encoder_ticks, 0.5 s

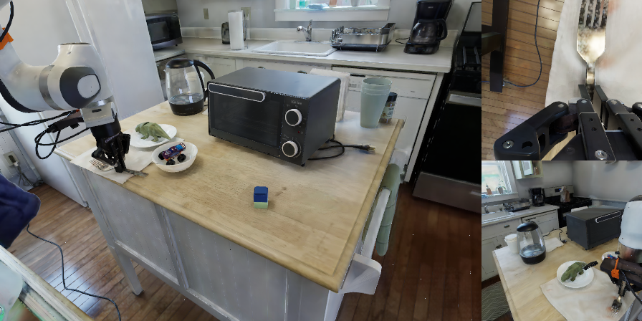R joints -1 12 14 -152 -12 163 105, 405 120 17, 0 1 -100, 98 20 0, 11. Camera 26 -559 442, 71 46 -53, 51 -86 -6
2041,2190,2211,323,1910,3906,3239,11

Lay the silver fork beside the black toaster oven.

1993,2042,2231,313,2027,3782,3114,0
